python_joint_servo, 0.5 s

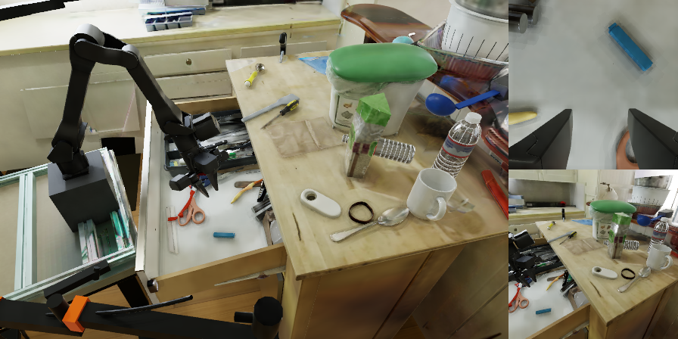R joints -16 119 47 1 24 50, 326 -165 -88, 19 -48 -86, -94 -35 -1, 32. Camera 147 -796 587, 34 66 -68, 89 -46 -1
arm.servo_j([-0.277, 2.076, 0.827, 0.026, 0.416, 0.868])
arm.gripper.move(0.032)

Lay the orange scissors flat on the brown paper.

arm.servo_j([0.020, 2.188, 1.120, -0.701, 0.423, 1.991])
